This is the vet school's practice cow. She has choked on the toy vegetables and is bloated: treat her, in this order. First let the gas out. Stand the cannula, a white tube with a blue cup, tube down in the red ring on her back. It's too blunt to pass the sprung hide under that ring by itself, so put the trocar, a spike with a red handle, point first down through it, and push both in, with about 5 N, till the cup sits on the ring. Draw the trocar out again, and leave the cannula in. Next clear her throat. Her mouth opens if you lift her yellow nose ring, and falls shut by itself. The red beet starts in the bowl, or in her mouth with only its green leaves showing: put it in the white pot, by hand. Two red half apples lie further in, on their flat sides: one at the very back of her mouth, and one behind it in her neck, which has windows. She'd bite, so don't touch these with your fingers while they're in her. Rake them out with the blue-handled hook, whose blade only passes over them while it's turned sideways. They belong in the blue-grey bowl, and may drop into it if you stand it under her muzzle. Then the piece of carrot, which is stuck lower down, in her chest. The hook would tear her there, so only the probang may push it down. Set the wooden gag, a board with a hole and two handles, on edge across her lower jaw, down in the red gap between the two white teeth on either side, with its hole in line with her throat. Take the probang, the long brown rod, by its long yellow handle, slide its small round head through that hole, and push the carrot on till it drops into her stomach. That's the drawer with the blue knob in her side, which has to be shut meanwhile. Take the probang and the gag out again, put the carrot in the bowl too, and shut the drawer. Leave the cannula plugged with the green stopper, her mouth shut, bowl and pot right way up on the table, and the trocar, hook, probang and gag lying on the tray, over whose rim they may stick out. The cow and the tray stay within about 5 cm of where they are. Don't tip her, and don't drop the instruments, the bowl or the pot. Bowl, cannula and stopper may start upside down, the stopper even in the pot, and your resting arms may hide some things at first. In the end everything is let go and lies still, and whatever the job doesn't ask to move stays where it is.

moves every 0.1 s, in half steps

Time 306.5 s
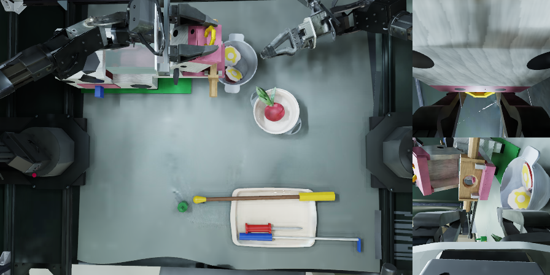C587 R519680302406519472484402486042 L496646300600509498502502600040

R458484578480526532500
R451486574480524530500
R463486549488516522500
R459484533493512519500
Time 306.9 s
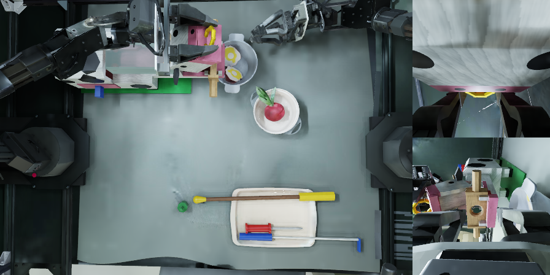C587 R513680312401504483496400499042 L496646300600509498502502600040

R452482525494508517500
R451482525494508515500
R460482519497506512500
R466482512500504510500
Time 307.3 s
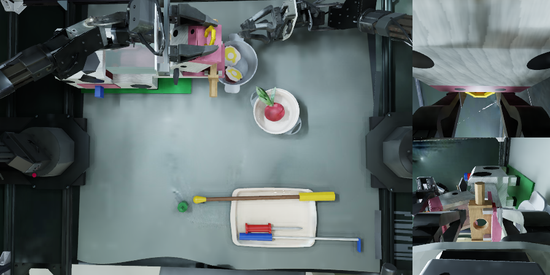C587 R506680315401497488502400503042 L496646300600509498502502600040

R469484507500502506500
R472484503
R475486502
R475484502
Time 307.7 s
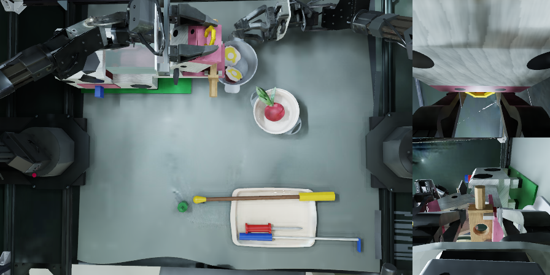C587 R503680316401497488503400503042 L496646300600509498502502600040

R476484504
R483486502
R491490502501500504500
R493490502
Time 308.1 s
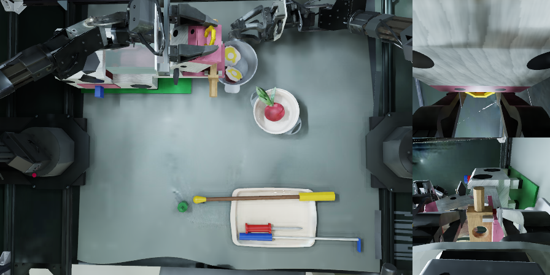C587 R501680316401497488503400504042 L496646300600509498502502600040

R493486502
R493484502
R494484500
R494484500
R493486502
R493486502
R494486500
R494484500
R494482500
R494482500
R494482500
R494482500
R494482500
R495484503
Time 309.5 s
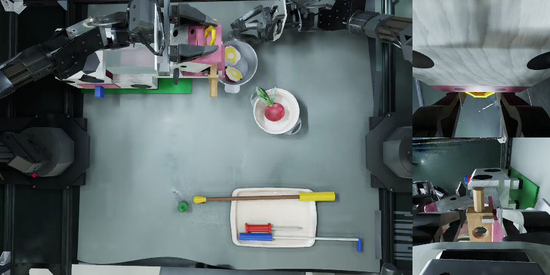C587 R501680316401496488504400504042 L496646300600509498502502600040

R496488501
R498490501
R498492501
R498492500
R498492501
R498492501
R498492501
R498492501
R500494502
R500496500
R480496499
R466496498500500498500
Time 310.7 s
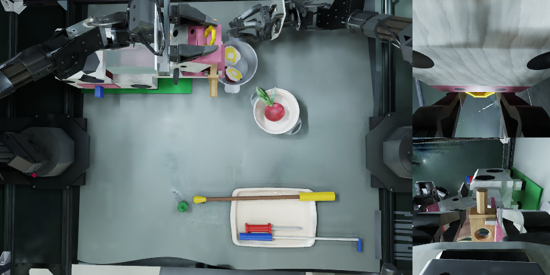C587 R499679316401495488505400503042 L496646300600509498502502600040

R466500498
R467502498
R473502501
R475500502500502500500
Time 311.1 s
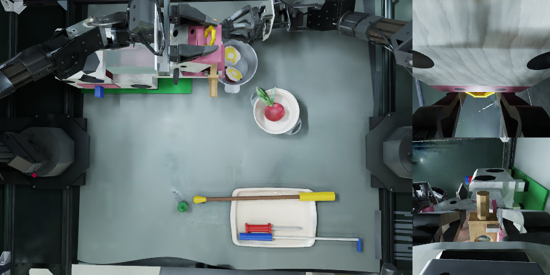C587 R494678315401496488504400503042 L496646300600509498502502600040

R479502501
R483500502
R483500502
R481500501
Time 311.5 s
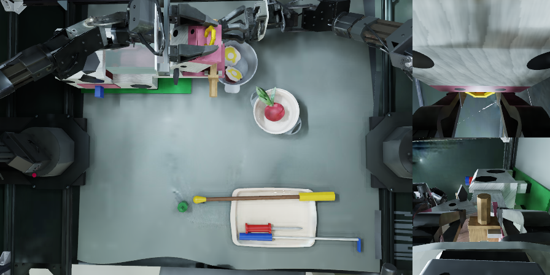C587 R491678315401496488504400503042 L496646300600509498502502600040

R485502500
R491502502500500498460
R496502501500500498460
R499502504500500500472
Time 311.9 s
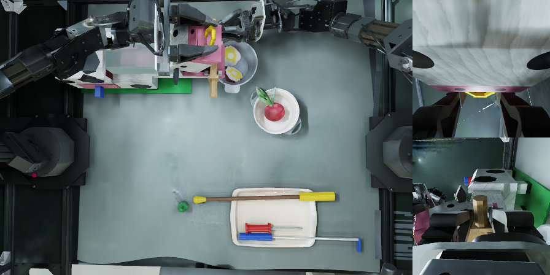C587 R490678315401496488504400502018 L496646300600509498502502600040

R500500502500500500483
R500500502500500500483
R500498502500500500483
R501502502
R504504501
R504504501
R504504501
R502504500
R503504503
R502504500
R502504500
R502504500
R502504500
R502504500
R502504500
R502504500
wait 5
R502474500 L498500500498500500500
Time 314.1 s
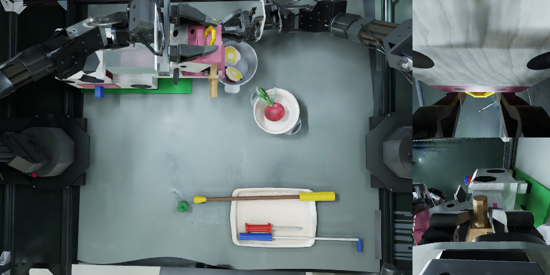C587 R490678315401496488504400503018 L496646300600509498502502600040

R501446502 L496500501496500499500
R516440500
R535436500 L496502501
R561446503502502507490
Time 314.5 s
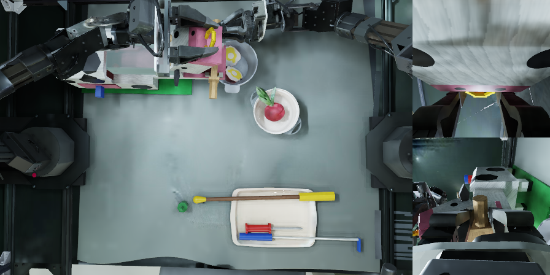C587 R492675313401499487501400503018 L496645299600509496504503600040

R581448506502502507490 L496502507
R591456500506498500490 L493504511
R581470479508490492490 L493504513
R556476448514480485490 L493504513
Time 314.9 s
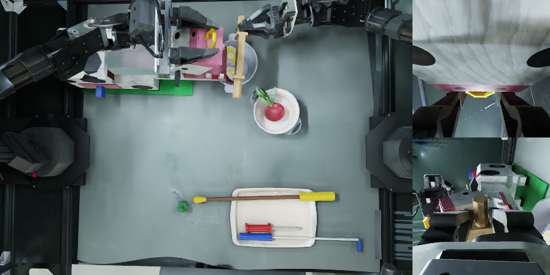C587 R506671312401502485498400499018 L496645298600508496504503600040

R540480432517476480490 L493506513
R523486423521472474490 L493504513
R514490419521472472490 L493504513
R507494415521472474490 L493504513
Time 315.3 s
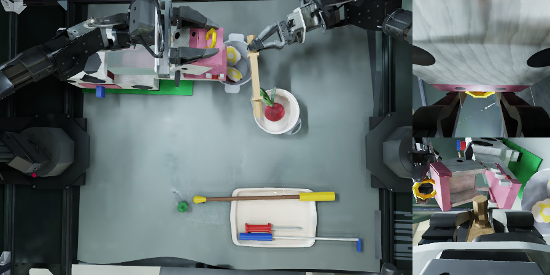C587 R511671300407520470484402485018 L496645298600508496504503600040

R501496414523470475490 L493504513
R498496419523472475490 L493504513
R495492422525472475490 L493504513
R493492422525472475490 L493504513
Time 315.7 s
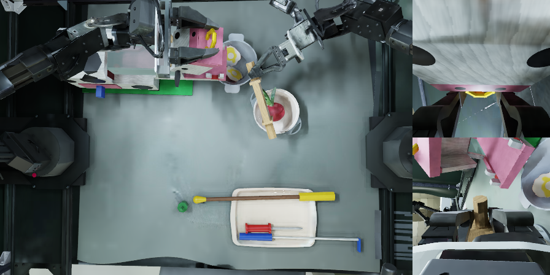C587 R512672285418539458473409468018 L496645298600508496504503600040

R490490423527472476490 L493504513
R490492423526474478490 L493504513
R490492423526474478490 L493506513
R488492423526474478490 L493504513
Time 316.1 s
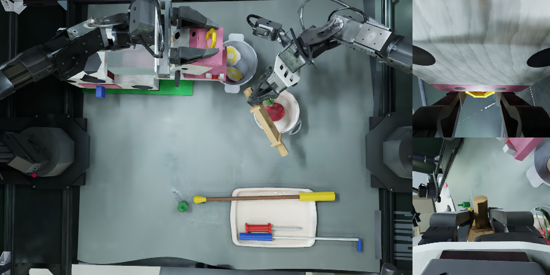C587 R512674271434558452466420450018 L496645298600508496504503600040

R487494420528472480490 L493506513
R487494420528472480490 L493506513
R487494420528474480490 L493504513
R487500420528474480490 L493506513
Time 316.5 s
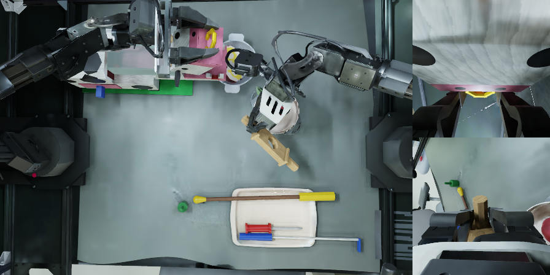C587 R512676256453574452465435433018 L496645298600508496504503600040

R486504422528474480490 L493504513
R486500447517484488490 L493504513
R486502447517484488490 L501512511498496508500
R488508441520482484490 L510520511498496516500
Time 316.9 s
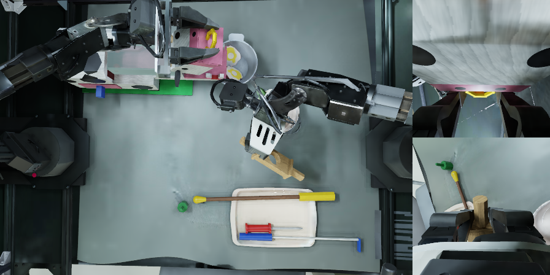C587 R512678246468584457468448421018 L496646298599510496504503600040

R485504451517486490490 L509518513498496516500
R486504441517482488490 L516526510499496522500
R486508439520482484490 L522534512498496533500
R488504448515486489490 L518532511500498527500
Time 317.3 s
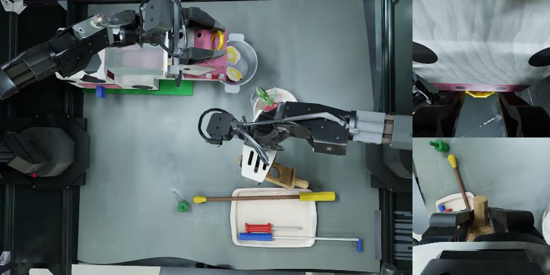C587 R513680236482591464474460412018 L500649298597523496503504600040

R489508437517484490490 L516534510501498529500
R489512435522484487490 L520540509500498533500
R489508444517486490490 L514536510501498529500
R491510436519482490490 L514538510503498530500
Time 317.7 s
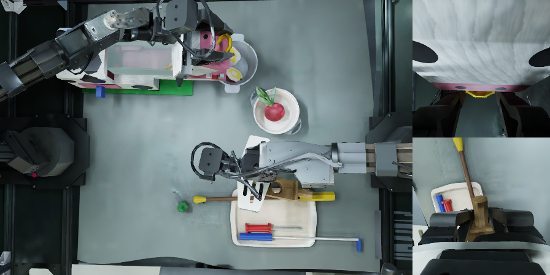C587 R513683226494596473481472406018 L503653298592539496502504600040

R491516436521484489490 L515542508502498533500
R491514444516488492490 L510538509503498530500
R493520436516486492490 L508540508503500530500
R493528436521486489490 L508542508502500532500
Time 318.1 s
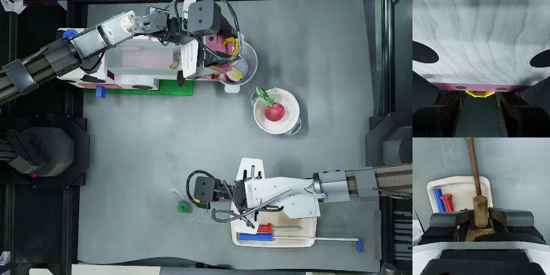C587 R514688217504599485488485402018 L506658298584554497501504600040

R492524442519486490490 L506538510503500530500
R497536439516486494490 L502540509503500530500
R495548447516488496490 L502544507502500533500
R494544459513494497490 L500538508503500530500
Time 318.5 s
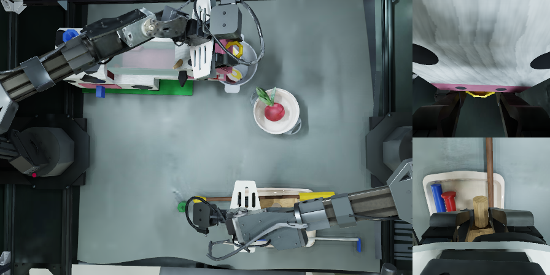C587 R515696209512599496497497400018 L508664298573568497501504600040

R495546470508496500490 L498540508502502533500
R496548483504500501490 L497542505502502533500
R495538488 L494534509503500528500
R498538493 L494526509502500523500
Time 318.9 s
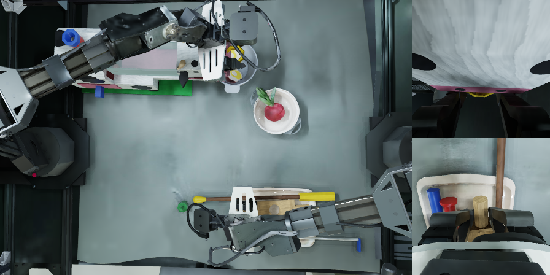C587 R515704207514599499499499400018 L508671297560580497501503600040

R496534491 L493520511503500521500
R498532491 L493516511501500519500
R498526491 L491512510502498517500
R498522491 L493506511502498515500
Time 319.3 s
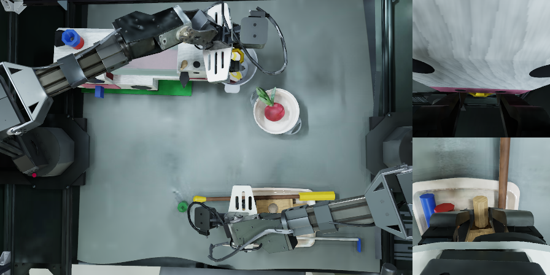C587 R515709207513599499499500400018 L508675297551586497501503600040

R498518491 L493500511501498511500
R500512492500502500514 L493502511501498511500
R500506492498502500514 L493500511501498511500
R500502492498502501512 L493502511501500511500
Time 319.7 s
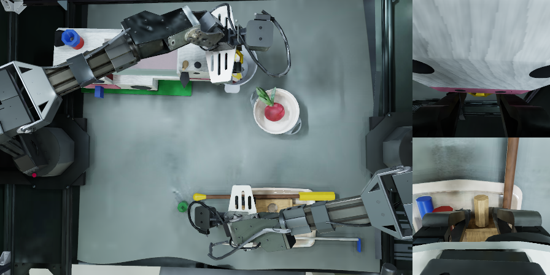C587 R515711207514599499499500400029 L508678297545589497501503600040

R500500492 L493502511501498511500
R500498494 L495496511502500507523
R500498492 L497492514503498503523
R500498492 L500488510504498501515
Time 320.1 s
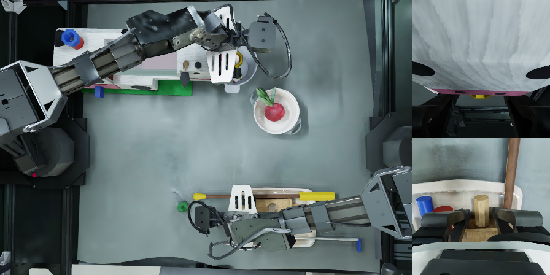C587 R515711207514599499499499400030 L507679297540592497502503600060

R500498492 L501488511
R500498492 L501490511
R498498491 L502488509
R500498492 L503488511
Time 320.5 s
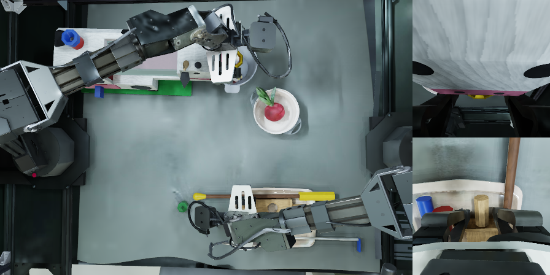C587 R515711207514599499499499400030 L506679297539592497502502600061

R500498492 L501488511
R500498492 L502490509
R500498492 L502488507
R500498492 L502490509
R500498492 L502488509
R500498494 L502488509
R500498492 L502490507
R498498491 L503490505
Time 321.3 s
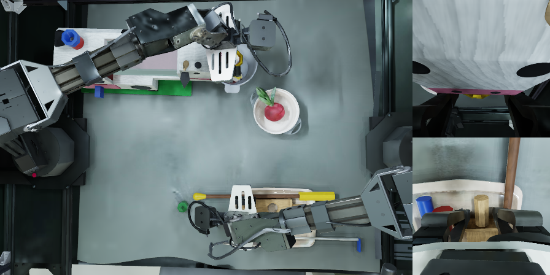C587 R515711207514599499499499400030 L506679299539592498501502600061

R500498494 L504492501
R500498492 L504492499
R500498492 L507492498
R500498492 L507492496
R500498492 L507490496
R498498491 L507492496
R500498492 L507492496
R498498491 L505492495
R500498492 L505494495
R500498492 L505494495
R500498492 L505494497
R500498492 L505494495
R494470492 L516474494
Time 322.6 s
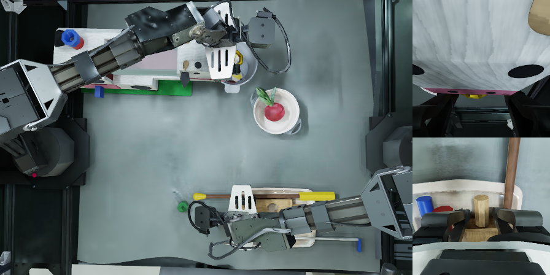C587 R515711207514599499499499400030 L506678300540592499500501600061

R488444491499502506500 L524456494
R484422492498504508500 L518428494500502498500
R478406490497504512500 L510408492503504497500
R482408475498502510500 L493406486504508499494
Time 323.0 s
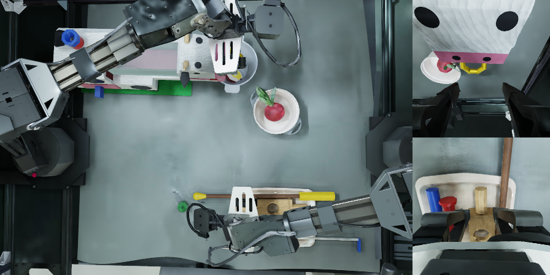C587 R515703207515599500499500400030 L508667300540592499500501600060

R481414460496504509500 L482406481506512501494
R488428433497502505500 L462422470511520507493
R490438415 L447434464515528508500
R494454424 L454454468513524507500
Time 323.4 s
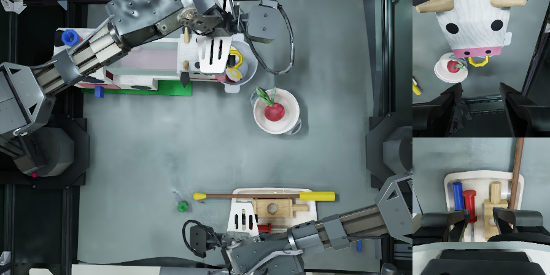C587 R514692198514599499499499400030 L502656297536593500511496599053

R496462427 L445470464514526512500
R494460424 L432480460515530514500
R492466442 L449484467512524511500
R495470447 L443488465512526511500
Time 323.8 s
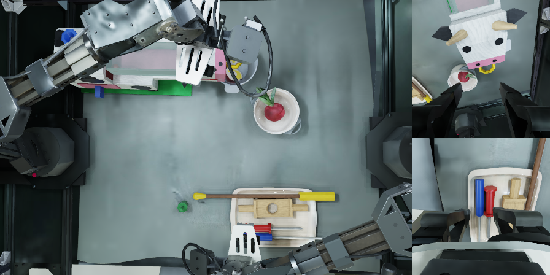C587 R515688188514599499500499400030 L493653293530595502526489596053

R494470449 L433496465515530516500
R493474461499504504500 L448494470510524511500
R498486477 L444500469512526511500
R498494493500502502500 L432508469513530516500
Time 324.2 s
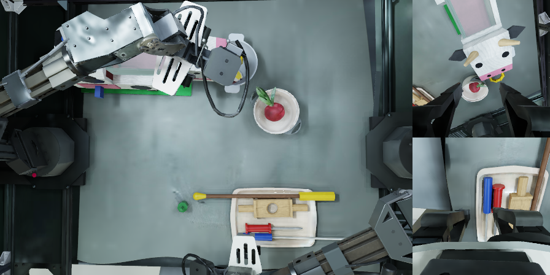C587 R515686185515599500500500400030 L483652290524597505542485590053

R495494497 L420510464516536518500
R495494497 L417512463518538519500
R495494495 L416520465518538519500
R493492494 L416524467518538519500
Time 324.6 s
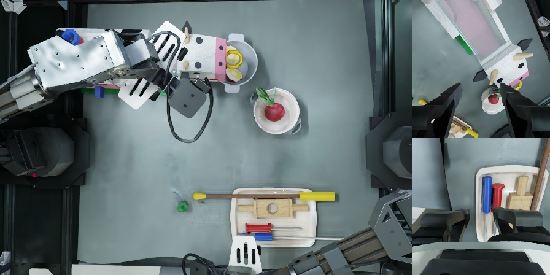C587 R515686185516599500500500400030 L469653285516598512562481576053

R493494494 L444520476511526513500
R493492494 L443524480511526513500
R493492494 L434532477512530517500
R493494494 L448524479509524515500
